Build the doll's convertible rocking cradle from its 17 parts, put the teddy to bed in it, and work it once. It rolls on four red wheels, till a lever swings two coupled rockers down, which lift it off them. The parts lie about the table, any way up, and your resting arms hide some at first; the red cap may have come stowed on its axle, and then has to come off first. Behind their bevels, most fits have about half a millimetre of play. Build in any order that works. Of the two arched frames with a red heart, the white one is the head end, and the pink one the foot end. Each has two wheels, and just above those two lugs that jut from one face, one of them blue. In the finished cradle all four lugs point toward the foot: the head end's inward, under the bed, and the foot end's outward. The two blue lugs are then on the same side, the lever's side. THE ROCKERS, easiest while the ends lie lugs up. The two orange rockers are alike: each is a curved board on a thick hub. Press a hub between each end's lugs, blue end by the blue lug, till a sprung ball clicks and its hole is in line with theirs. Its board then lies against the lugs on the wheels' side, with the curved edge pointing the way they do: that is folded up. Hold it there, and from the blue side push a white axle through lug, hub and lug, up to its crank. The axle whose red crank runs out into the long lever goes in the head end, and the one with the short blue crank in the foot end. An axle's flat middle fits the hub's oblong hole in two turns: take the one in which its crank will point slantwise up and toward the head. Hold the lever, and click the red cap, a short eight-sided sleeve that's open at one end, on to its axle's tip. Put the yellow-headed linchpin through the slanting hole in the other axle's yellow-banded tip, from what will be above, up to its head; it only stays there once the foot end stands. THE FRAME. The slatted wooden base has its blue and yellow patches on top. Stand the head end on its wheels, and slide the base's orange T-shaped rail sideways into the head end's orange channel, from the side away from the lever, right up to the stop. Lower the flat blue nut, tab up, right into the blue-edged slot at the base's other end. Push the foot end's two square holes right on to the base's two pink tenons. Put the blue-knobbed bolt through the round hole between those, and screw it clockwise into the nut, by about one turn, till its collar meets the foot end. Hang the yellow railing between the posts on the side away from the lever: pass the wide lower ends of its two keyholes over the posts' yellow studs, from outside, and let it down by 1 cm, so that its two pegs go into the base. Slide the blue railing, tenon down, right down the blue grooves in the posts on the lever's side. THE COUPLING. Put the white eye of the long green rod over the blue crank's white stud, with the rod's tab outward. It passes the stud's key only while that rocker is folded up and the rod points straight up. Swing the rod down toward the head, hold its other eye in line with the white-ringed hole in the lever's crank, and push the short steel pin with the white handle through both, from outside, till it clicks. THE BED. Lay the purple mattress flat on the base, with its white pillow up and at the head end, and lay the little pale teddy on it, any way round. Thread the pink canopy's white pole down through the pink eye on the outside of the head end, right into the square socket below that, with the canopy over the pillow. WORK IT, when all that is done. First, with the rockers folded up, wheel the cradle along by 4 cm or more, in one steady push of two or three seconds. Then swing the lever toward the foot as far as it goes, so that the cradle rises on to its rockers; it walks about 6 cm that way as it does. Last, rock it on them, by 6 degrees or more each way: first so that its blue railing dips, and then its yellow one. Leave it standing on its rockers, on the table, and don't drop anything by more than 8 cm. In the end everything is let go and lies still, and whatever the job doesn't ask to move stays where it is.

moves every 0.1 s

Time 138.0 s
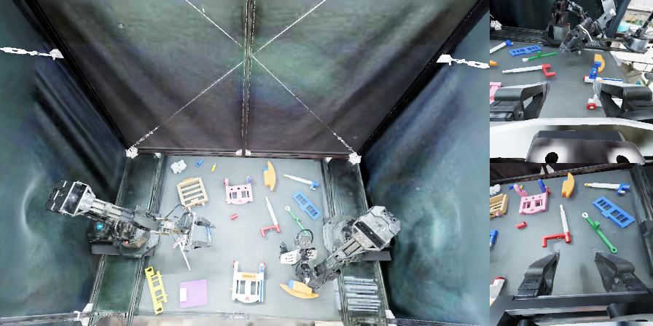C562 R555786310479560577598516514062 L479761306596527491505512599062

R500499491495493494495
R499499481490486489495
R498497469483479483500
R498495461478474479500
R496493455476472478500
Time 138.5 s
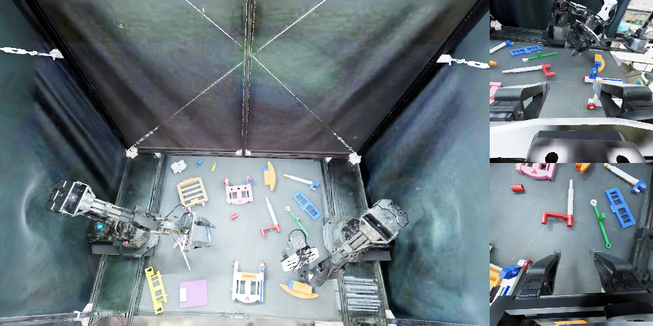C562 R556787300480579558591494540058 L479761306596527491505512599062

R494492453474472479500
R494491453474473479500
R493490452474474480500
R493489452474474479500
R493489452474474478500
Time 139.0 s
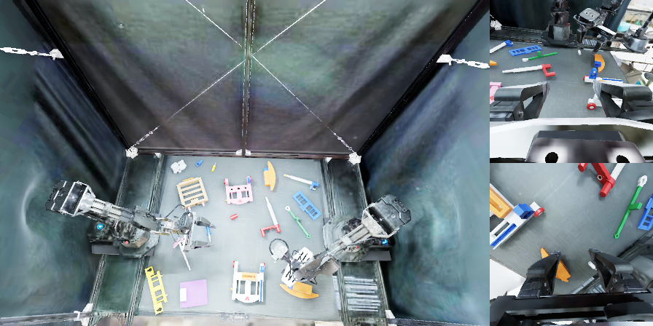C562 R556786282498598520559485579058 L479761306596527491505512599062

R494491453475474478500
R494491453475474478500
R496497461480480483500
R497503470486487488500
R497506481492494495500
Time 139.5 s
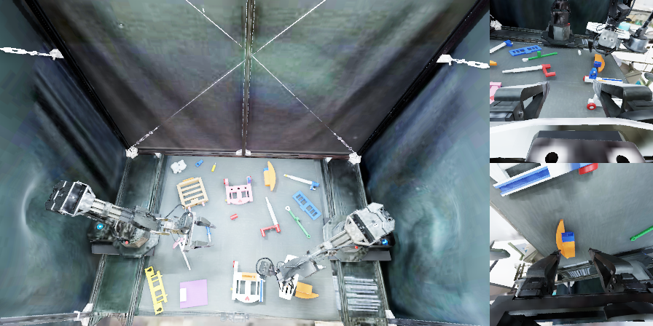C562 R557787268525597497528496596058 L479761306596527491505512599062

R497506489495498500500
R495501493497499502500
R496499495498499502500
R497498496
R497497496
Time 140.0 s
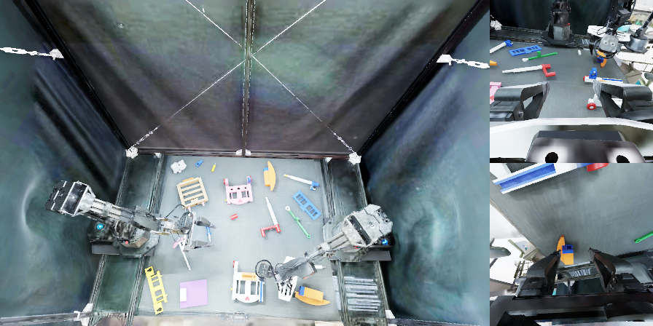C562 R557789267526596495527498596058 L479761306596527491505512599062

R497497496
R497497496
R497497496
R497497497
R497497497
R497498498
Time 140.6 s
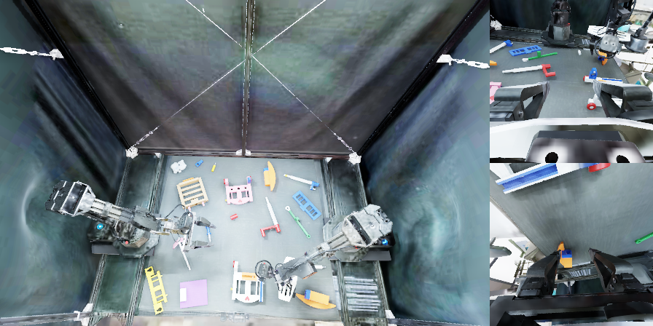C562 R557788266526596495526498596058 L479761306596527491505512599062

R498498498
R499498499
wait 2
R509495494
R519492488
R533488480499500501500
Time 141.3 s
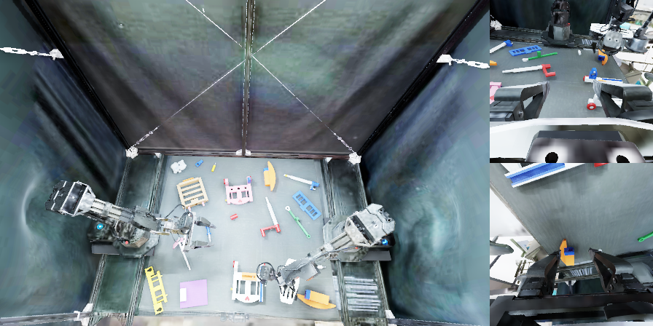C562 R559786263524597493526500597057 L479761306596527491505512599062

R544488477
R539496481
R532506487
R519513496
R512514500
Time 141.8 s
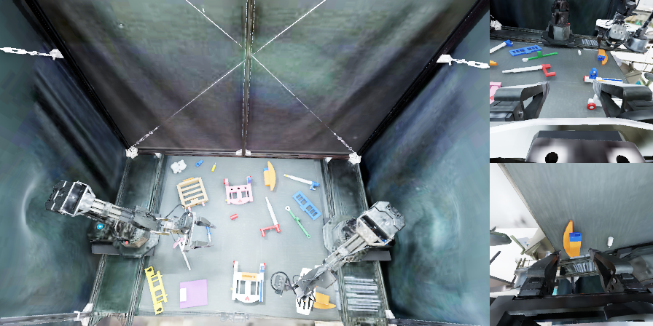C562 R571785255523597492525502597057 L479761306596527491505512599062

R507510502
R506507503
R506506504
R506506504
R506506503
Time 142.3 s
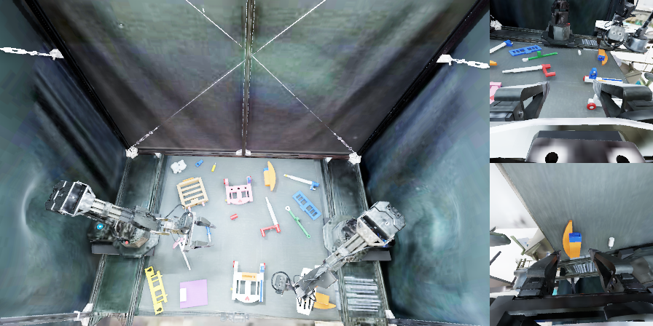C562 R572786256523597492526502597057 L479761306596527491505512599062

R504504502
R503504502
R502503502
hold
hold
